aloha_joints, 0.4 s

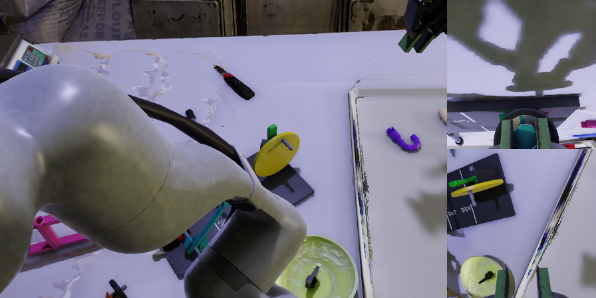R joints -16 15 18 -95 20 106 -25, 626 -202 340, -3 41 -91, 36 -85 -39, 23. L joints -1 15 -44 -155 87 124 20, 338 142 44, 55 44 -71, -62 79 1, 19. Camera -8 13 846, 62 13 -78, 9 -99 -9
[-0.019, 0.259, -0.769, -2.711, 1.516, 2.173, 0.345, 0.22, -0.271, 0.258, 0.312, -1.652, 0.356, 1.853, -0.437, 0.27]

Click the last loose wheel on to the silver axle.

[-0.021, 0.259, -0.762, -2.715, 1.520, 2.178, 0.345, 0.00, -0.271, 0.258, 0.312, -1.652, 0.356, 1.853, -0.437, 0.27]
